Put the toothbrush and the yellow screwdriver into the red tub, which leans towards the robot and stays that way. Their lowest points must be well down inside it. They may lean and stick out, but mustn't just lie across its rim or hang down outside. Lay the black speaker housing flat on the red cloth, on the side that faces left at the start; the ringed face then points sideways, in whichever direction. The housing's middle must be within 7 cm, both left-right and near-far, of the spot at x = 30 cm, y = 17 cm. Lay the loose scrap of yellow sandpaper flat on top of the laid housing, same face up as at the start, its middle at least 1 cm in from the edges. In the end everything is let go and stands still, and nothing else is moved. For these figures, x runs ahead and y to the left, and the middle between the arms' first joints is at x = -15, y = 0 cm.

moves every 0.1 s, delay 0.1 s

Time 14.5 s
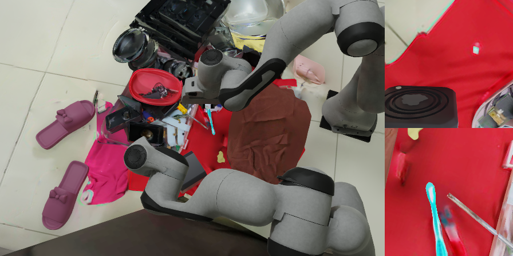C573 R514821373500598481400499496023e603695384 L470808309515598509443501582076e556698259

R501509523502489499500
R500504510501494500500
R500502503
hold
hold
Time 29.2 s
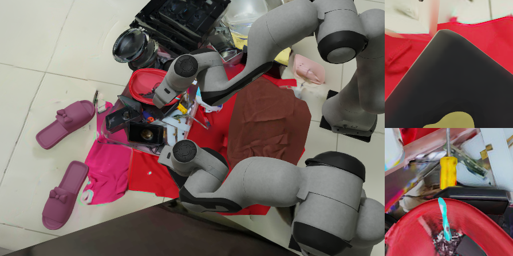C573 R480806383480596518434500425024e593703383 L493818308500600500406500534034e569690266

hold
hold
hold
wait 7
R507503495499500498500 L500499500500500500515
R513505490498500497500 L500499500500500500515
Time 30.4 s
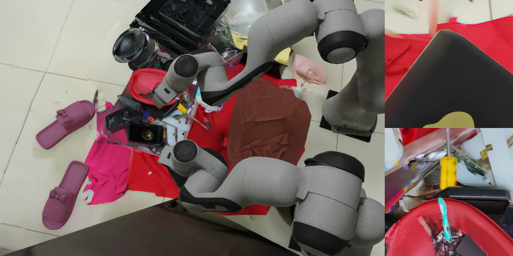C573 R480807383481597518434500425024e594703383 L493819308500600499406500534037e569690266

R522507484496500496500 L500500500500500500509
R525508483496500496500
R522507487497500497500
R515505490497500498500
R507502495 L500493500
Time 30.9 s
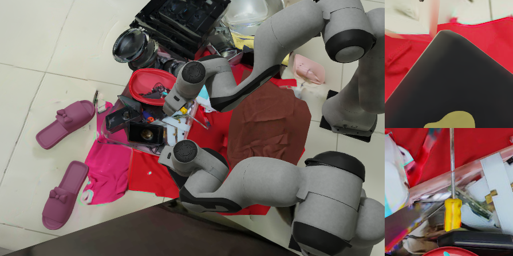C573 R490810376486598513434501425024e597700382 L493818307500600499406500534049e570689266

R502500498 L500486500
L501474502
L502470504
L505466511
L507465516
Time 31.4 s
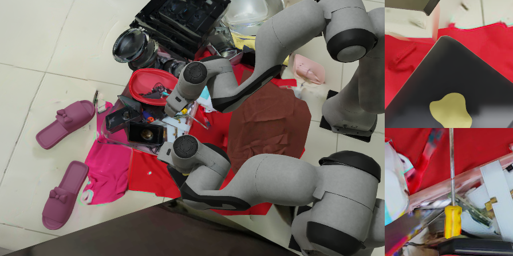C573 R491811375487598512434500425024e597699382 L493808309499600499406499534049e576686266

L507472517
L505480512
L502493504
L501498501
hold
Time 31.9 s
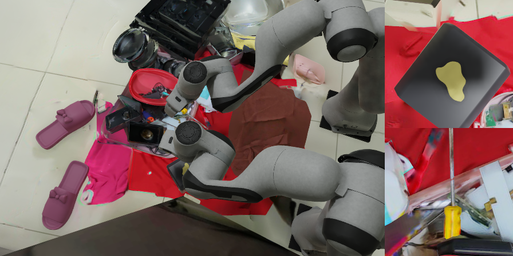C573 R491810375487598512434500425024e597699382 L495797314499600499406500534049e584684266

hold
R506509495501499502500
R513517489503499503500
R522530481505500505500
R526534477505500506500
R527536476505499507500
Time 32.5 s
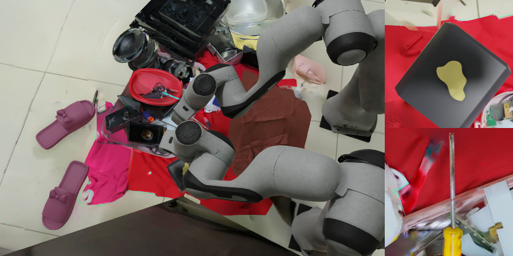C573 R498819369483597516435501424024e596700379 L495797315500600499406500534049e584684266

R527536478506499507500
R519535485505500506500
R512534489503500505500
R503529497
R500524500
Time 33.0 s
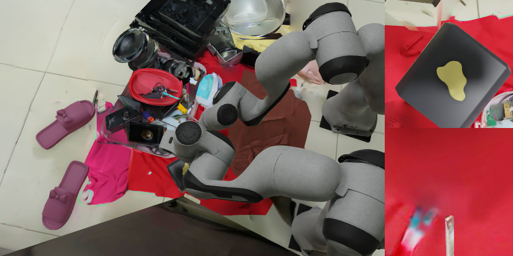C573 R508838360475594522436501424024e591705369 L495797315500600499406500534049e584684266

R498515501
R499510500
R500504500
hold
R500499500500500500476
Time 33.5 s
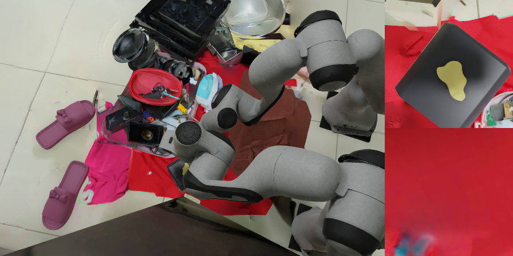C573 R508845360474594522436500424024e587710367 L495797315500600499406500534049e584684266

R500499500500500500476
R500499500500500500491
R500499500500500500495
R500500500500500500495
R501500500500500500495
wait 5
R504493496497500497495
R508485492495500494495
